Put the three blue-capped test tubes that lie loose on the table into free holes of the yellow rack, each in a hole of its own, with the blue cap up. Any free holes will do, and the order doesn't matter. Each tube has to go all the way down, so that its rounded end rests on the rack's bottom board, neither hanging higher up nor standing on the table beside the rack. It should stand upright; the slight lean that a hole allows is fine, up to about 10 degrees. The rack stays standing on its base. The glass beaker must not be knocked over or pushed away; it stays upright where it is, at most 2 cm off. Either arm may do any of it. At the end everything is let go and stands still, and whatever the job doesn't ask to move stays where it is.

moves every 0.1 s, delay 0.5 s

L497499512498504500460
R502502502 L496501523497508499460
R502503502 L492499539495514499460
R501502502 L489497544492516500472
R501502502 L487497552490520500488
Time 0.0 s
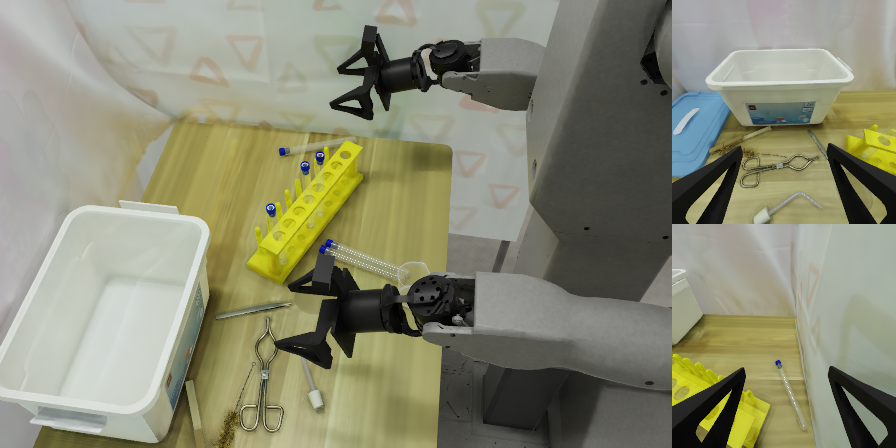C552 R498706491408535515515497599089e654696462 L480706369408536515517501599089e636696348

R501502502 L486497558490522500500
R501501502 L485496560489523501500
L484495560489523502500
L484497561488524502500
L484499565487526502500e418502485
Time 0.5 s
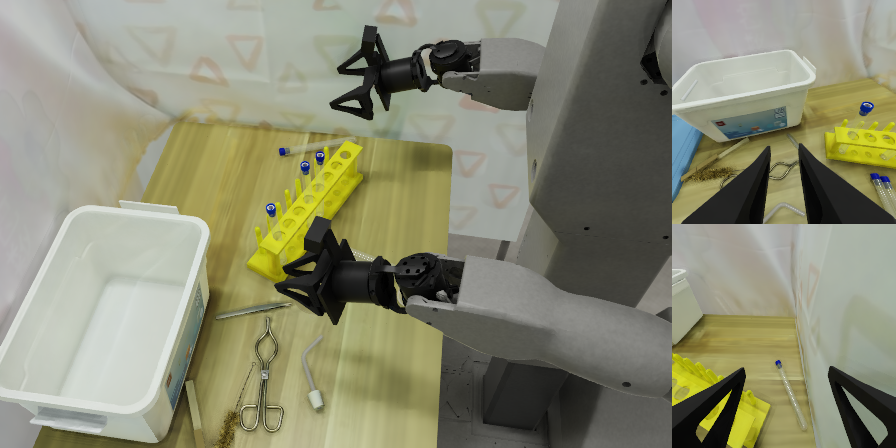C552 R498706491408535515515497599089e654696462 L478705387413538532538509592028e628698341

L484504570485530502500e408497488
L484508577483535502500e396492493
L483516581480539503500e387486500
L482523586478544503500e377479509
L483528585478544503500e379476517
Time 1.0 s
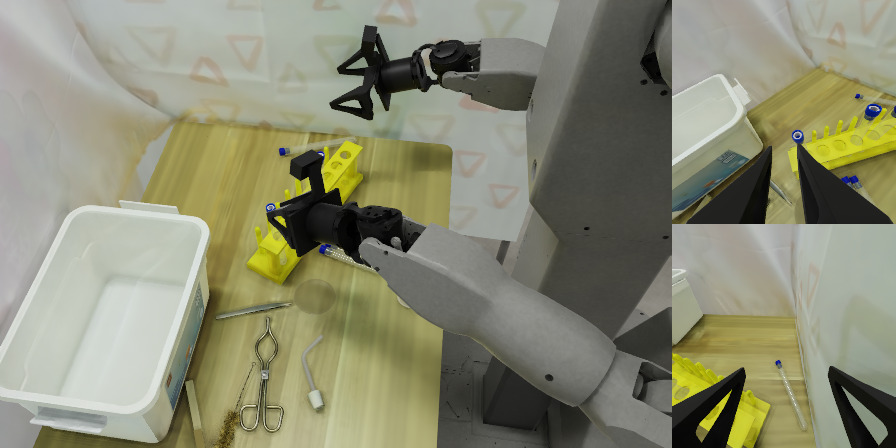C552 R498706491408535515515497599089e654696462 L474704419432545558572524565026e600702330

L483528576479541503500e389474520
L482531575478541503500e391471528
L483530566479537503500e401471531
L482532567479538504500e403468540
L483530559481534504500e414470541
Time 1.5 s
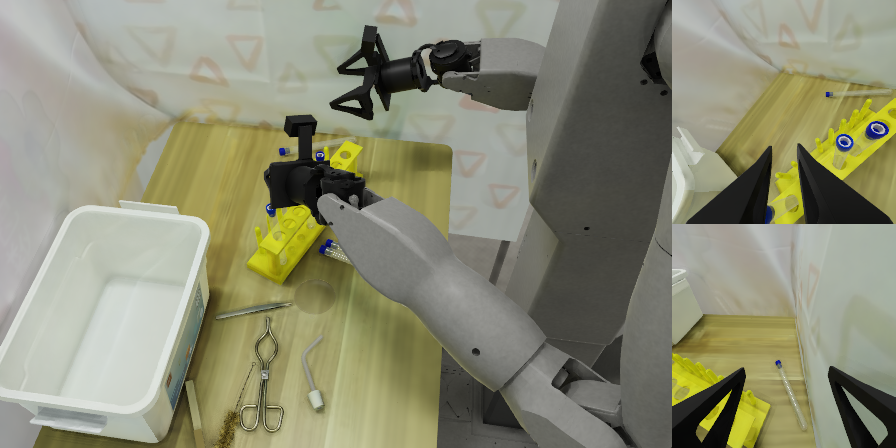C552 R498706491408535515515497599089e654696462 L472707440453553570588532535026e575700329

L484531564480535504500e416467552
L485526556483531503500e429470550
L486528556482532504500e431466558
L486524544484526504500e445471550
L488530544483528504500e449468558
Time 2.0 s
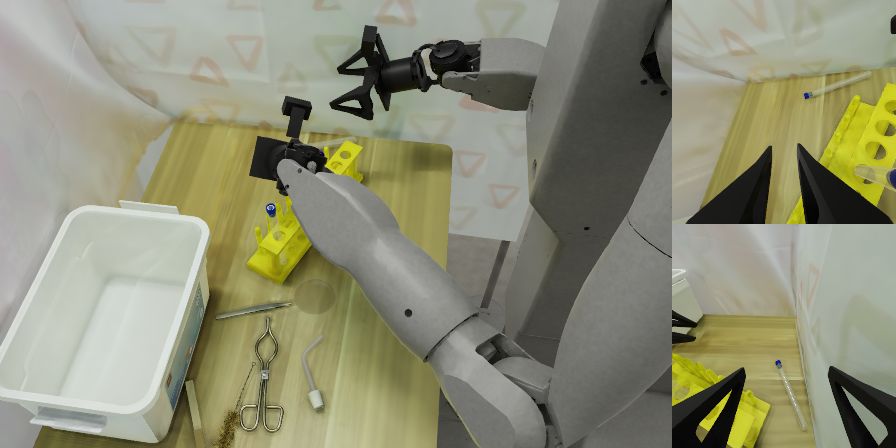C552 R498706491408535515515497599089e654696462 L470716457476564573593537499026e552695335

L495530533486521502500e466476546
L504534531485524502500e471476550
L513537530484527502500
L522536525484528501500
L500500500500500500500
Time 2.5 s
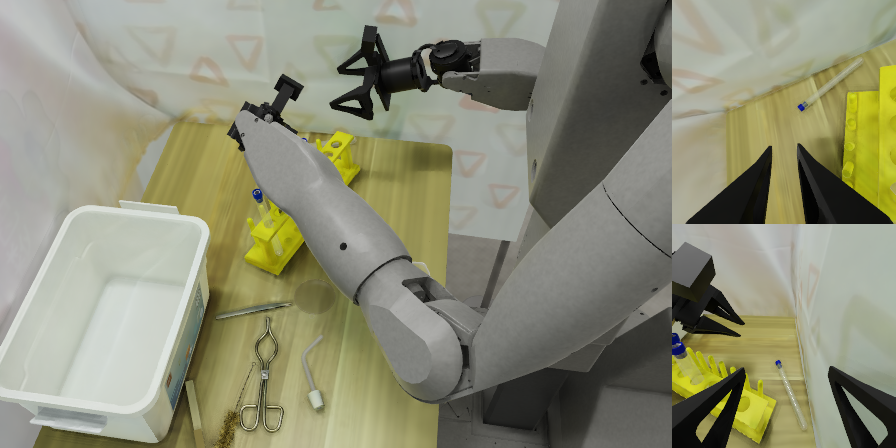C552 R498706491408535515515497599089e654696462 L465719473495574567585538464026e532686349

L500500500500500500500
L505487507505502500500
L503495505
L501499504
L502500504
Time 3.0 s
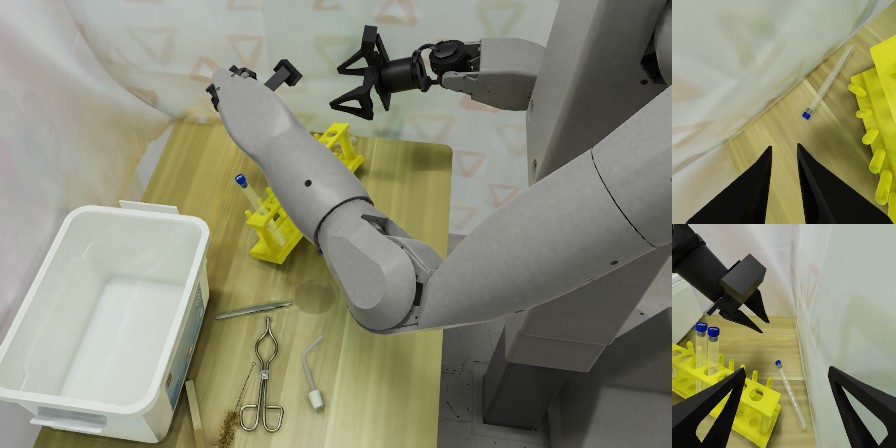C552 R498706491408535515515497599089e654696462 L462726481508584553569534436026e520677363

L502500504
L501500503
hold
R501504499500500500460
R502507499500500500460
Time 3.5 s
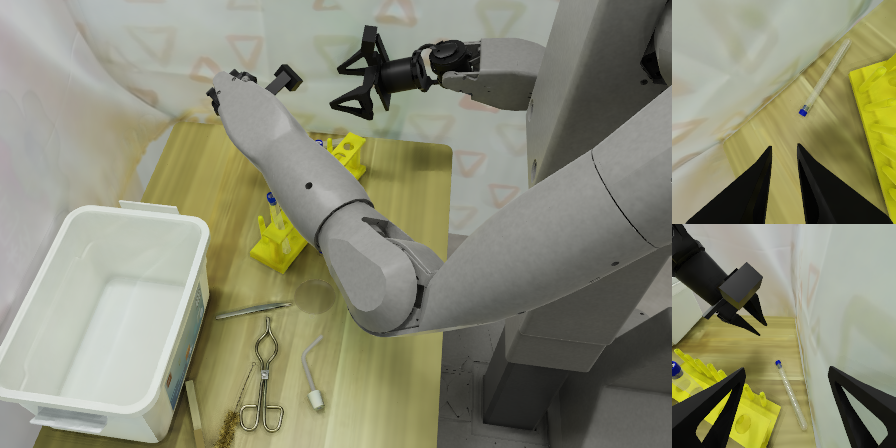C552 R498706491408535515515497599089e654696462 L463722483509582557568537437026e520677362

R504513499500500500460
R507519499500500500460
R509524498500500499461
R509527497500500499478
R509527496
R509527497
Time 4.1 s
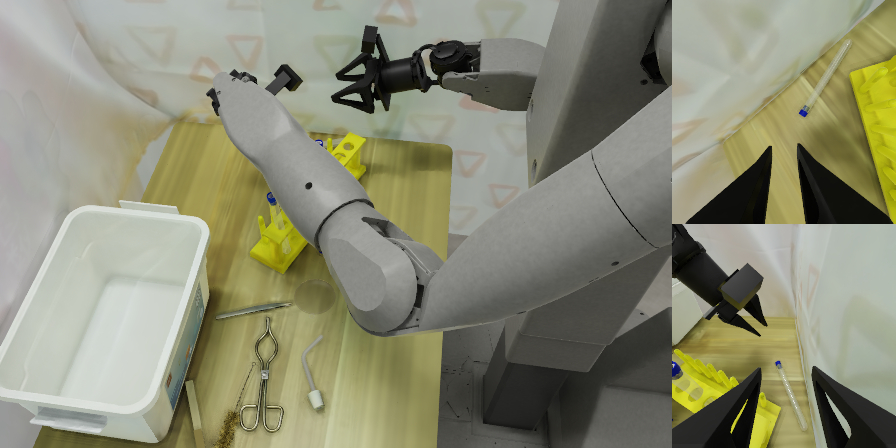C552 R498707491407534515515497599038e655695462 L463722483509582557568537437026e520677362

R508526497
R506525498e504498503
R504521498e502499505
R503518498
R501513499
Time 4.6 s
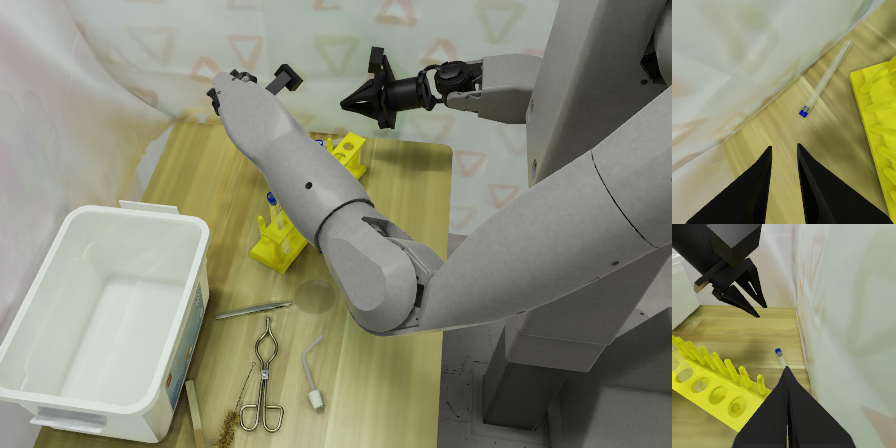C552 R502719490407535515515496599000e658694461 L463722483509582557568537437026e520677362

R500510499
R497505494
R495503491
R493501489
R493500491
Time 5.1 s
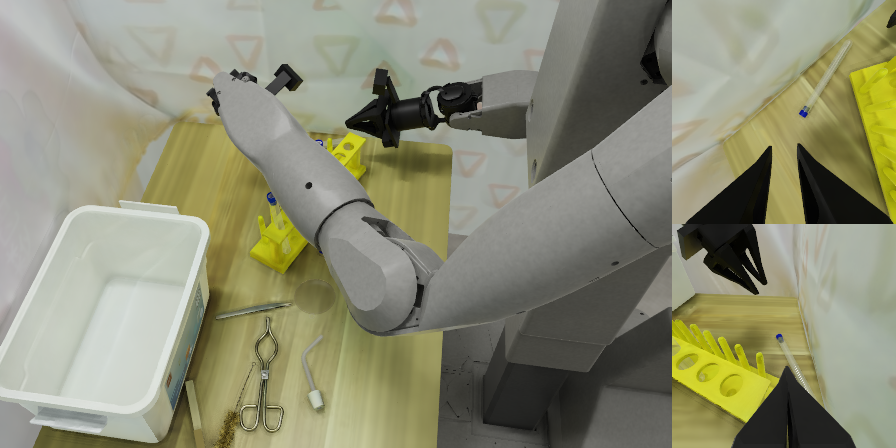C552 R504729489408535516515496599000e659693461 L463722483509582557568537437026e520677362

R493499492
R494500491
R495500492
R497501494e498501505
R498501496e500501506
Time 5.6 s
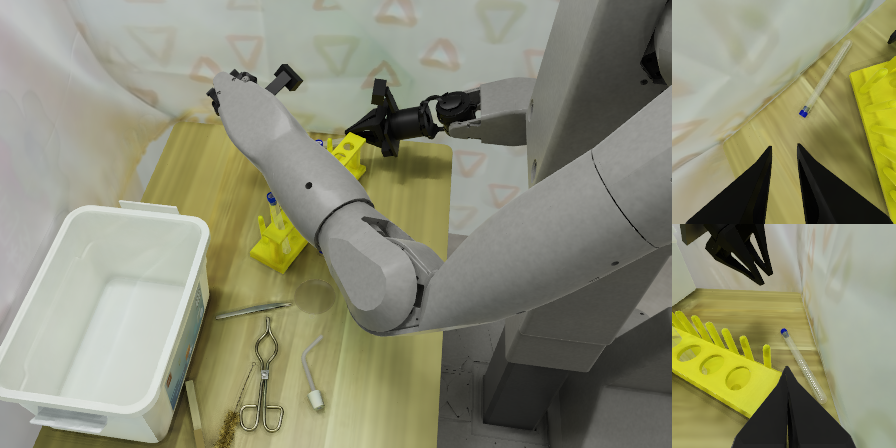C552 R502731486408535515515496599000e659693460 L463722483509582557568537437026e520677362

R499501497
hold
hold
hold
hold
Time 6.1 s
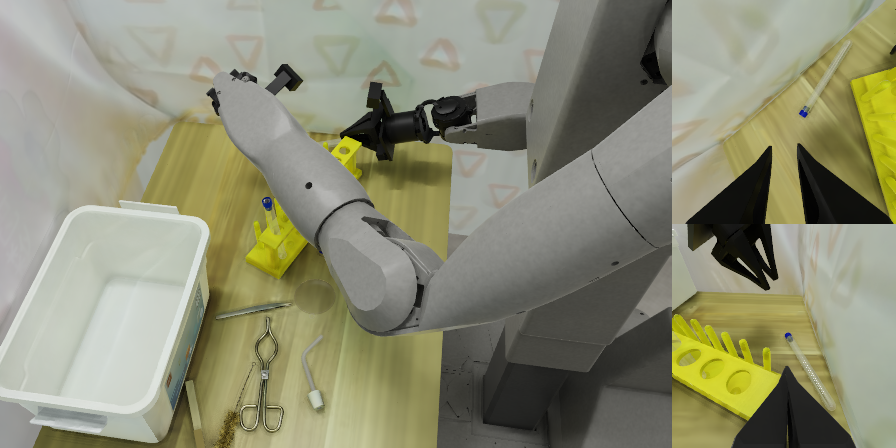C552 R500731483408535516516496599000e657694459 L463722483509582557568537437026e520677362

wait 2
R502500503 L504507503497505500500
R505499506 L508513507494511500500
R513494507 L513518512490518500500
R520488508 L514517516489522501500
R529482504 L514516517488523502500
R534478500 L514516516488522502500
R532479498 L513516513490519502500
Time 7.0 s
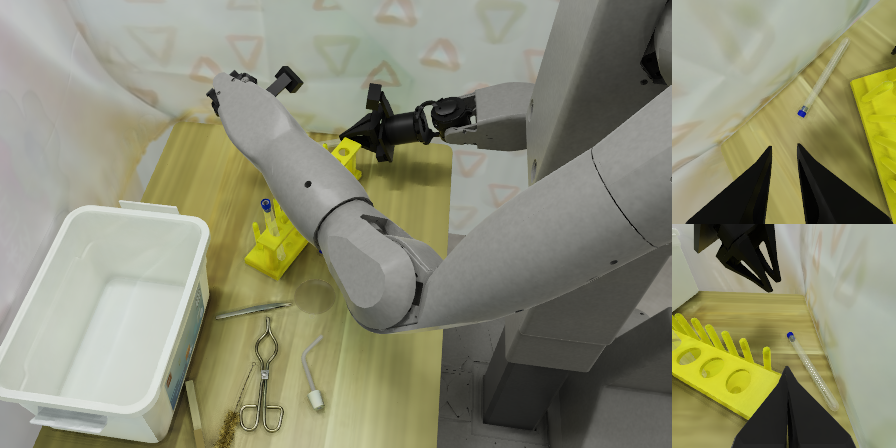C552 R500731483408535515515497599000e659693460 L465726483513584553564533431026e519675366

R528481499 L512515511491517502500
R519488499 L509514508495510501500
R513492499 L504515505498503501500
R506496500 L502509503
R502497501 L498506496
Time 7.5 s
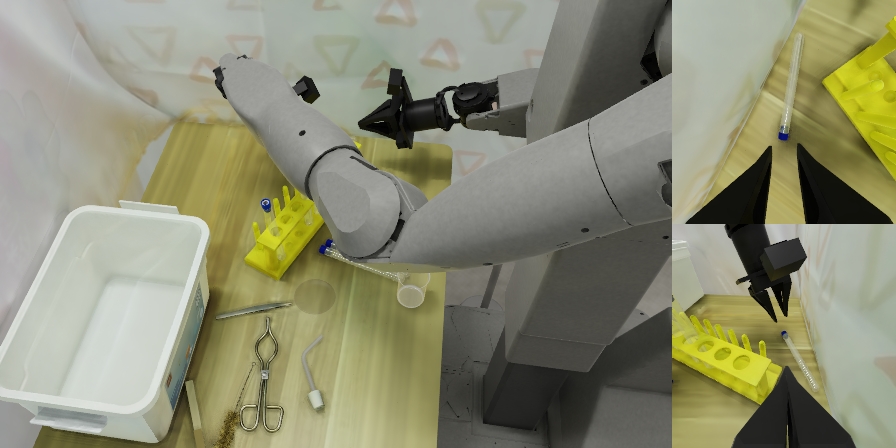C552 R512722485407535515515497599000e668688461 L474737490528592527533517407026e516669383

L498502496
L499501498
L499501498
L499501497
L499501498
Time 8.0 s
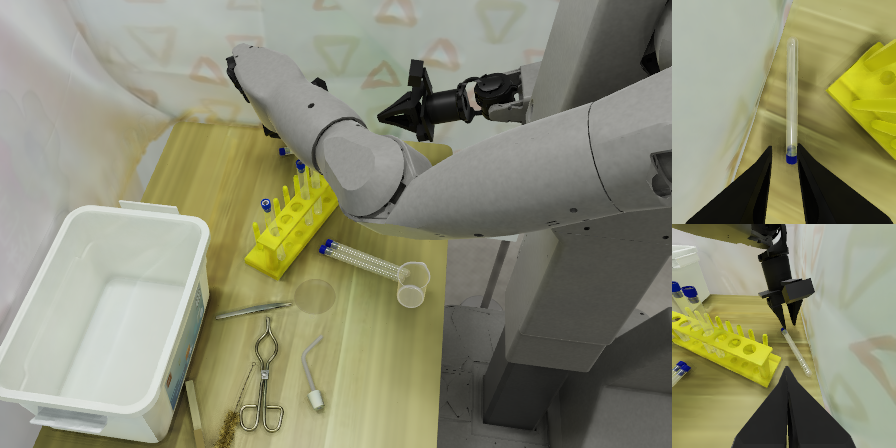C552 R518719484408536515515497599000e675683460 L477741494529593521524514404026e518666393

L499501498
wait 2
L502506499
L504511498
L506516500
L507518502
L506516503
L506511505
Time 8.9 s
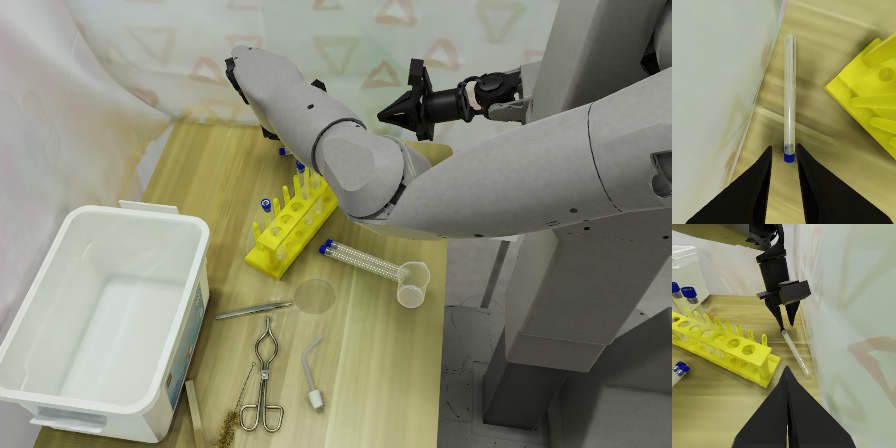C552 R518719484408536515515496599000e675683460 L476741493529594521524514404026e518667392

L505506506
L503504505
L501502502
hold
hold
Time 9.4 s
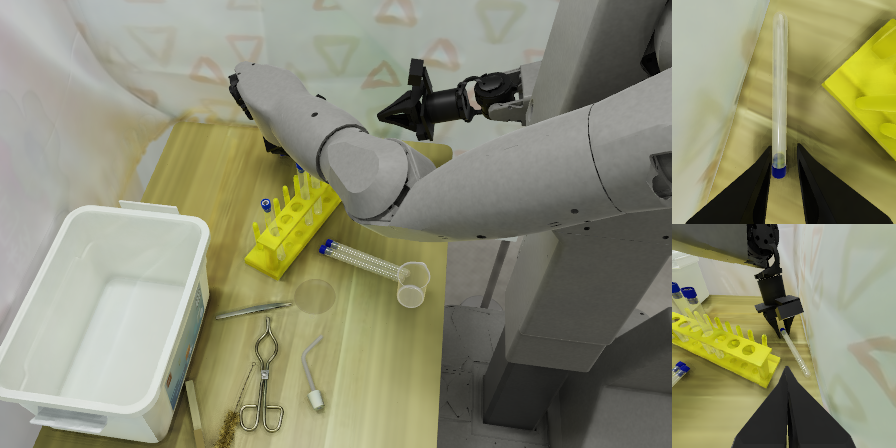C552 R518719484408536515515496599000e675683460 L478749491528594520524513404026e520668393

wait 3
L500500501500500500473
L500500501500500500473
L500499501500500500487
L500499501500500500487
L500500500500500500487
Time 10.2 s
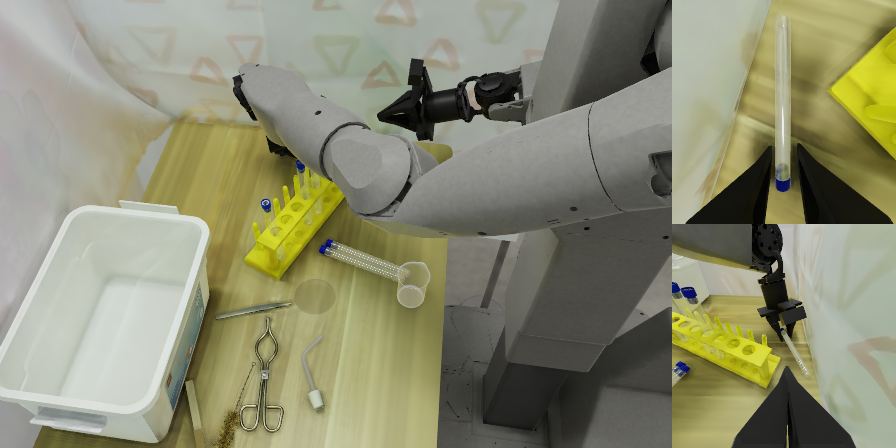C552 R518719484408536515515497599000e675683460 L478750492529594520524513404026e521668395

L496489498
L493478495
L485463497502501507490
L477454499504500515490
L478453495506502525490
L486458495507505530490
L496464492507507532490
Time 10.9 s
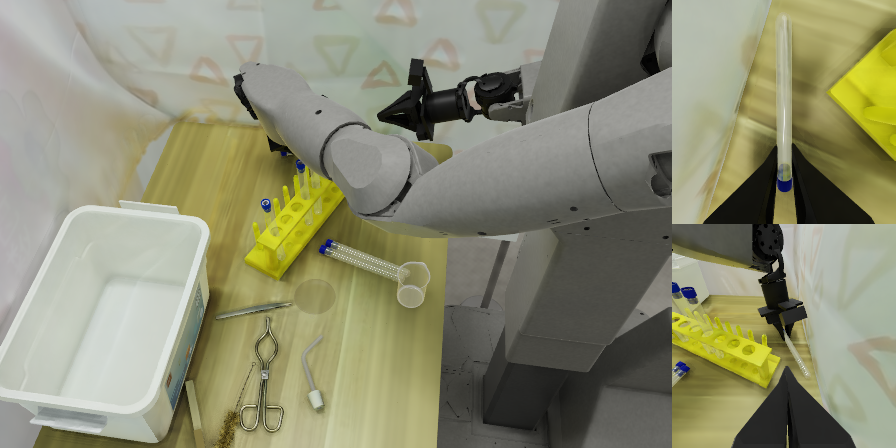C552 R518719484408536515515497599000e675683460 L479749492529594519523513404014e520668393

L502469491506508532490
L499465492505507531490
L495462493504506531490
L492453492504505532490
L494450491504505532490
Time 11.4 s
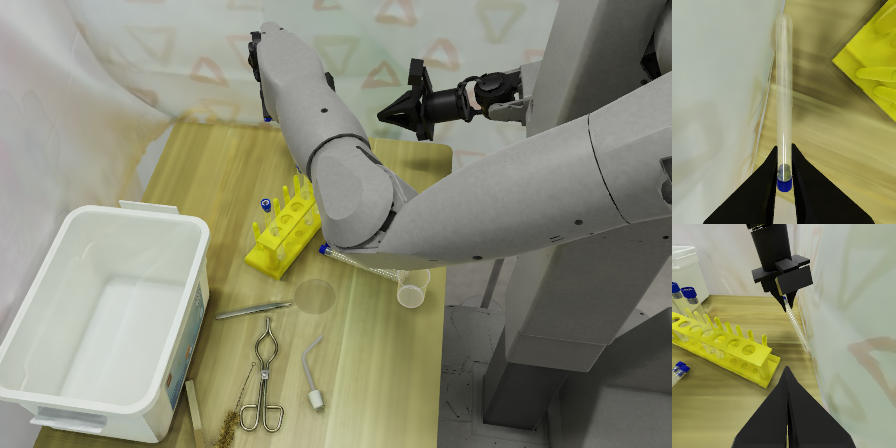C552 R518719484408536515515496599000e675683460 L472727493490595529508529405014e512666376

L505453484501505532490
L513456478498504532490
L527461471496505529490e500499473
L535465467495506527490e507508469
L540482464496506520490
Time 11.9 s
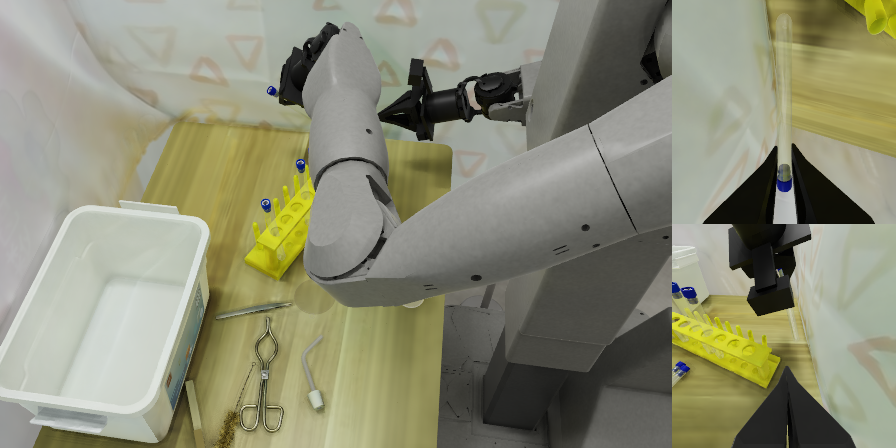C552 R518719484408536515515496599000e675683460 L473711490449577538481533407014e508663361

L543501464494505513490
L532504469495503509490e521522471
L523501476497502508490e528529472
L515507484499501504490e529530477
L512518488
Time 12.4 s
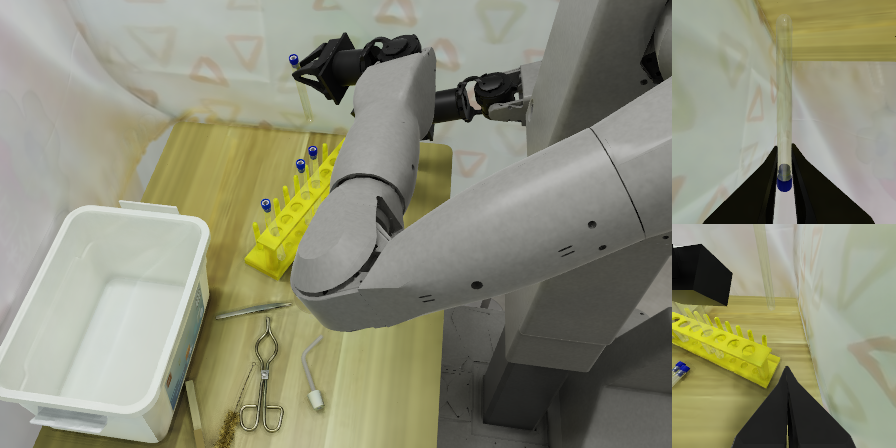C552 R518719484408536515515496599000e675683460 L486690477418539543458510410014e506661349

L505513494
L497503497e519518492
L497500499e523521492
L501506497e523521493
L506514495
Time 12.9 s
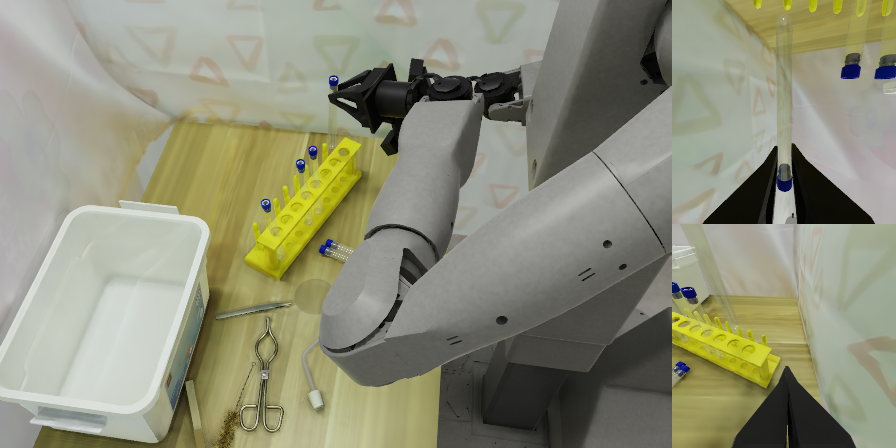C552 R518719484408536515515496599000e675683460 L498695466416534543454500411014e514669338

L501506497
L497499499
L495497500
L497498500
hold
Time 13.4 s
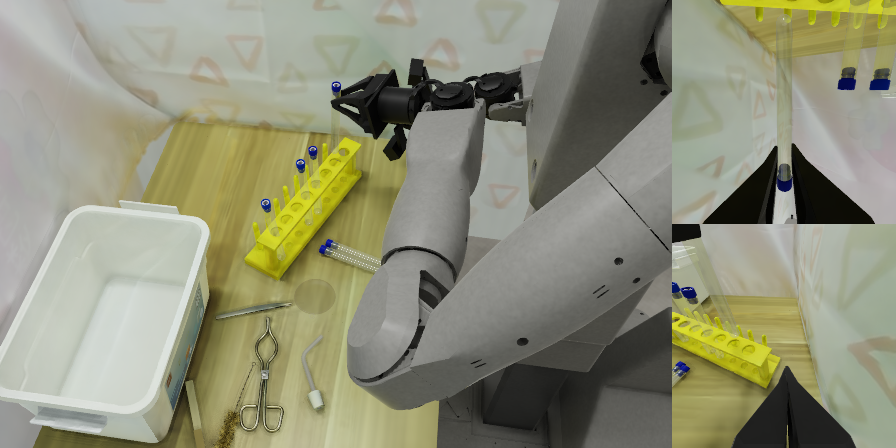C552 R518719484408536515515496599000e675683460 L498694466416532544454500411014e521675336

hold
hold
L499501499
L497500499499501500490
L497503498
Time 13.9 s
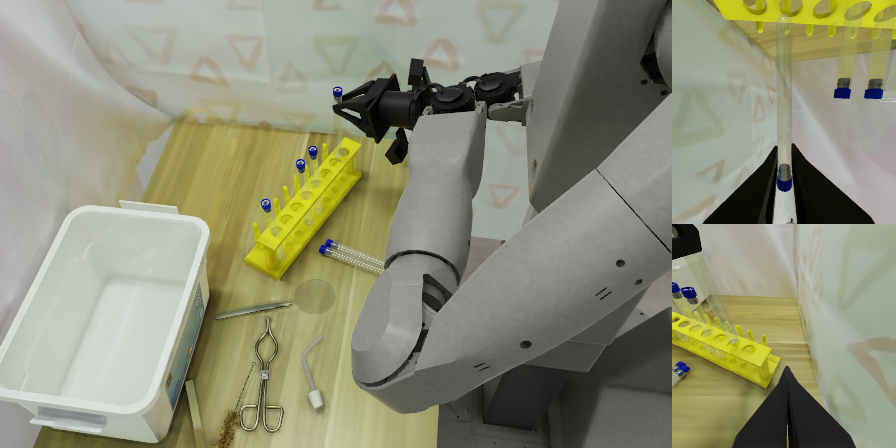C552 R518719484408536515515496599000e675683460 L498695466416533544454500411014e523676336

L497505499e511509496
L498506500e514512497
L501509499
L506513499
L502509499
L501505500
L501502500
hold
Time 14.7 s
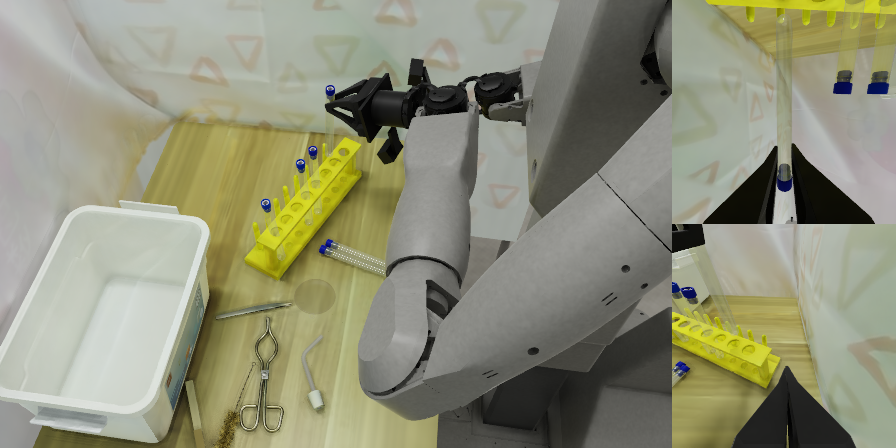C552 R518719484408536515515496599000e675683460 L496696466416532544454499411014e524678335

hold
hold
L502510500
L504519499
L504530499
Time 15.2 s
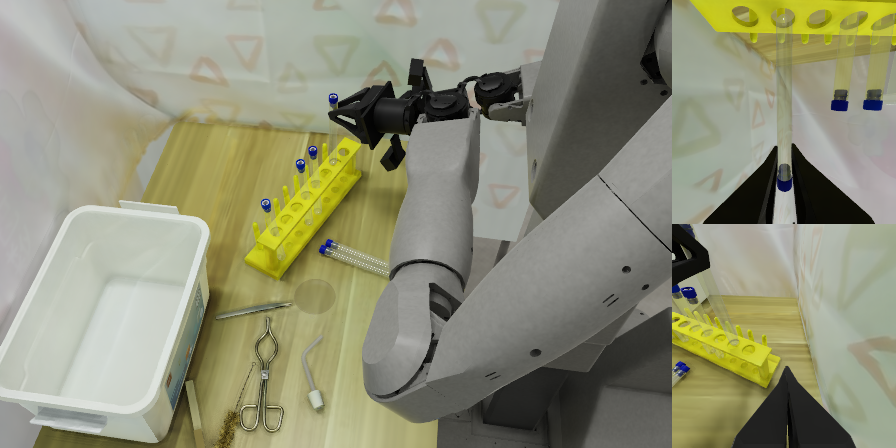C552 R518719484408536515515496599000e675683460 L496698466416533544453499412014e526679334

L503533499
L501531499e515512500
L499528500e515511500
L500522500
L498516499
L498506501
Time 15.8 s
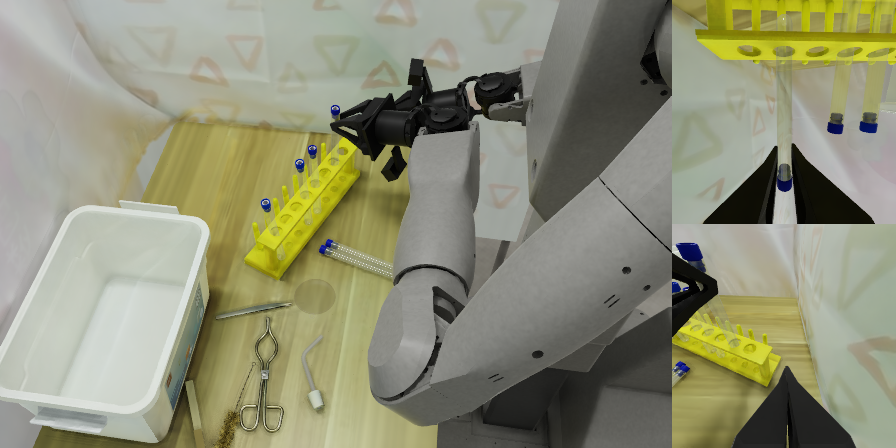C552 R518719484408536515515496599000e675683460 L497706465416533544453499412014e528680334

L499502501
hold
hold
L500501500500500499514
L500501500500500499510
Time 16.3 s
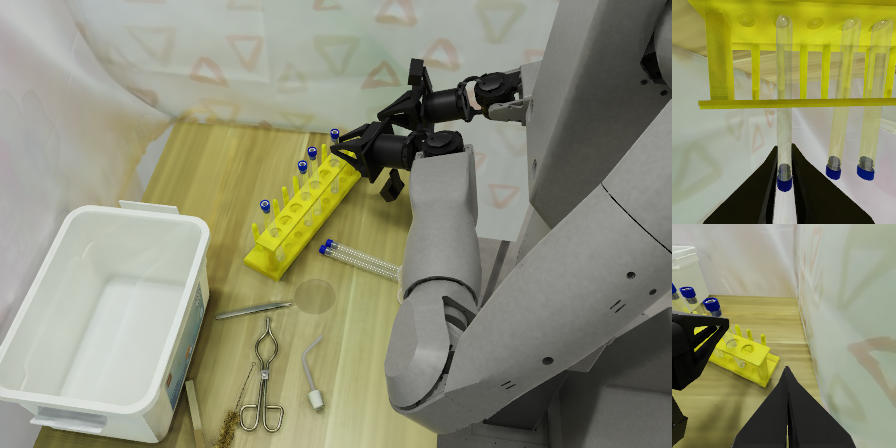C552 R518719484408536515515496599000e675683460 L496718464416533543454499411014e533684333

L500502500500500499508
hold
hold
hold
L510495495
L520492490
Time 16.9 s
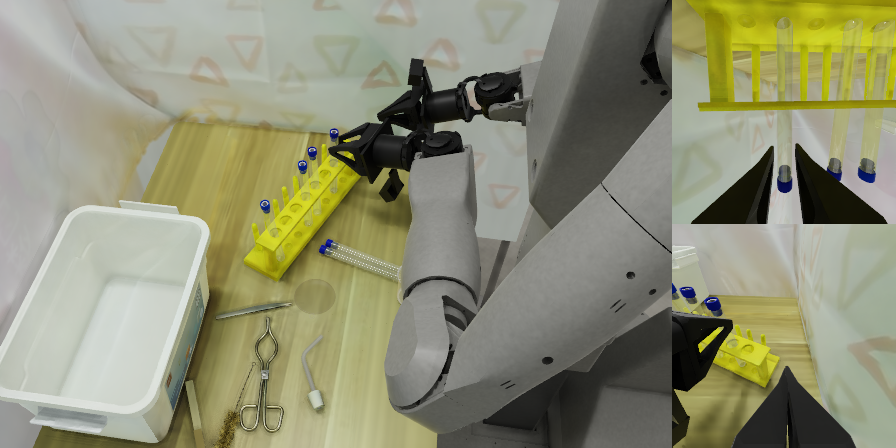C552 R518719484408536515515496599000e675683460 L496718464416533543454499411022e533684333

L520498482496499493500
L515508474491498486500
L505516470487497478520
L497516473485498476520e507500488
L497516476485499475511e504501493
L497515477486499475500
L501520476485499473500
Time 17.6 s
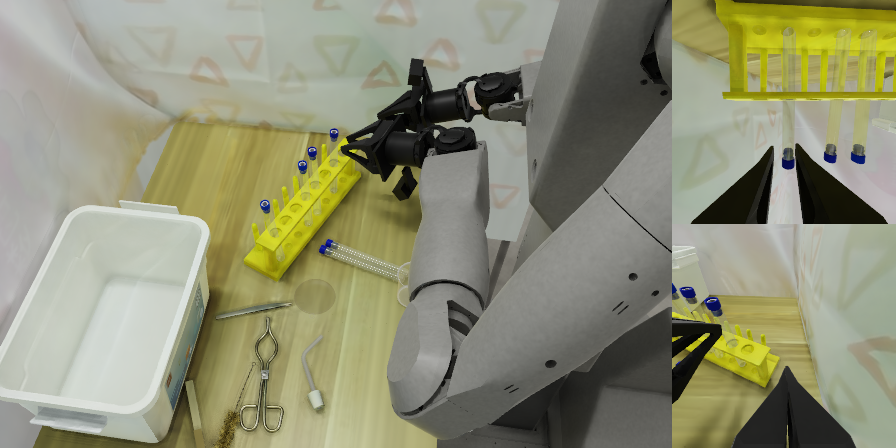C552 R518719484408536515515496599000e675683460 L503717461419540542454499411022e534684331

L494516474485498474500
L490517474486498475500
L491519475488500475500
L494518476489500476500
L496514476490499478500
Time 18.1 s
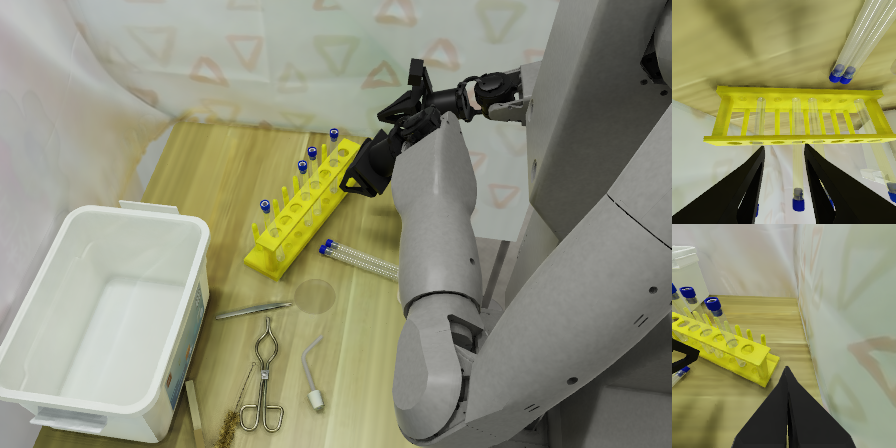C552 R518719484408536515515496599000e675683460 L504727447452585522455497411041e534683327

L497509482492499483500e476480501
L499507487494499485500e472476501
L496509492496499491500
L492512497
L494513498e490491501
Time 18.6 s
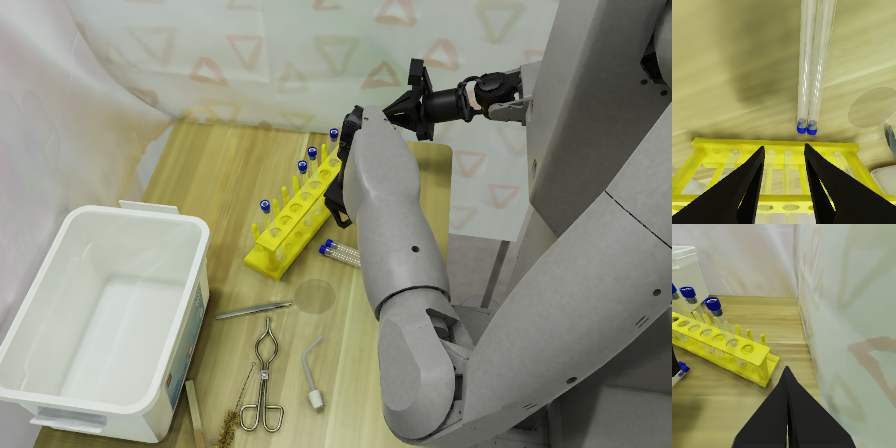C552 R518719484408536515515496599000e675683460 L503737434495600501455498411041e529679328

L506513498e489489499
L502508497
L491499500
L493500500
L498504499e492492501
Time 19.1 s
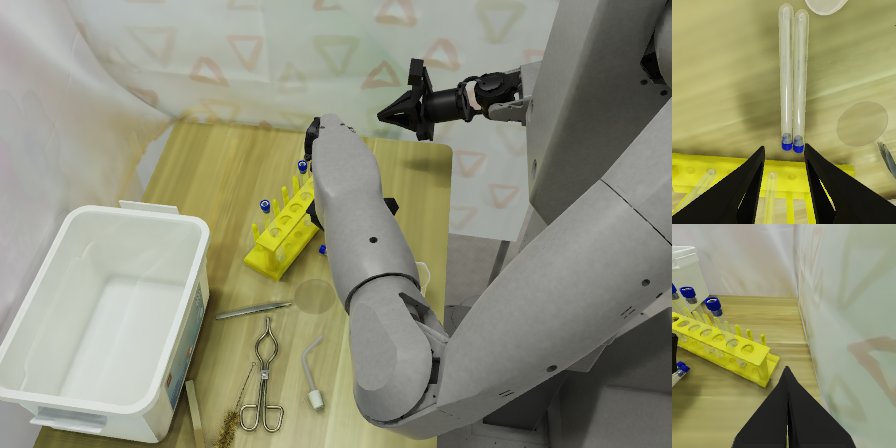C552 R518719484408536515515496599000e675683460 L502742431509600496456500410041e522673328

L499503499e490490501
L496501499
L493497501
L496498500
hold
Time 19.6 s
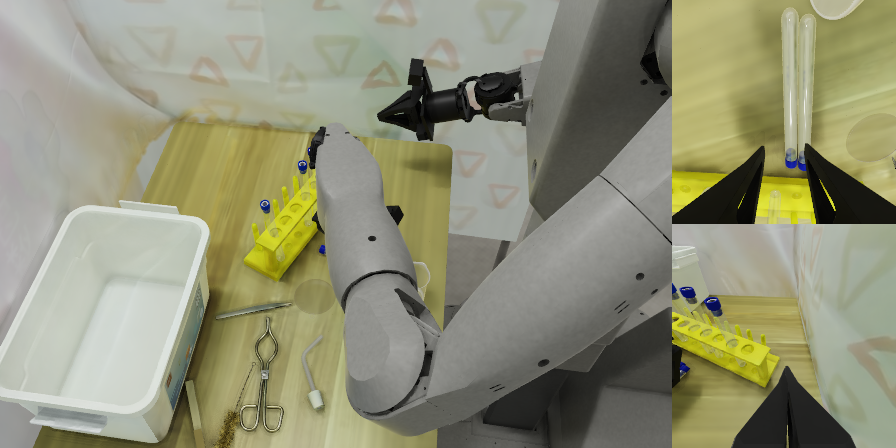C552 R518719484408536515515496599000e675683460 L504746431510599496456501410041e520671328

hold
L500500500500500500484
L500501501500500500484
L500502500500500500492
L500503500
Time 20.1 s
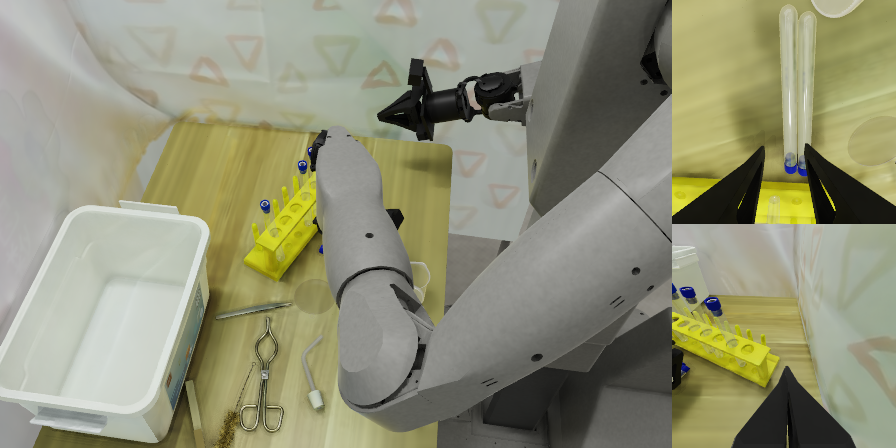C552 R518719484408536515515496599000e675683460 L504746430509599495455499411041e518670328

L501505500
L501506499
L501506499
L501507499
L502508499
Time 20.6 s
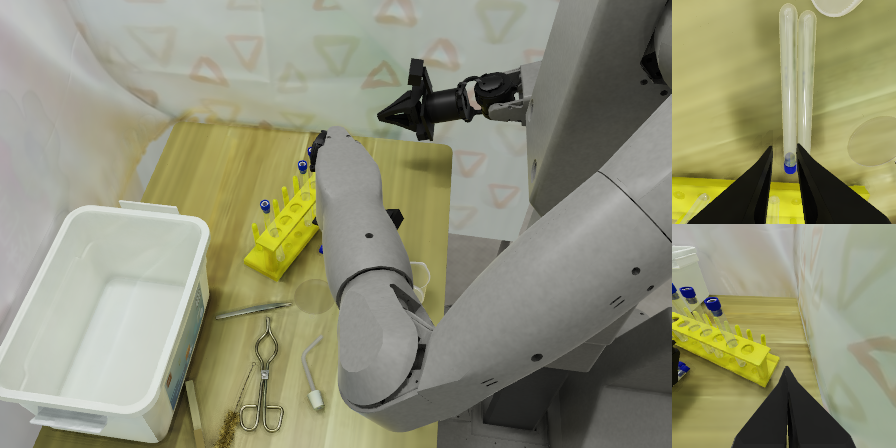C552 R518719484408536515515496599000e675683460 L504746430509599495456500410025e518670328

L503508499
L503506499
L503505499
L503503500
L502502500
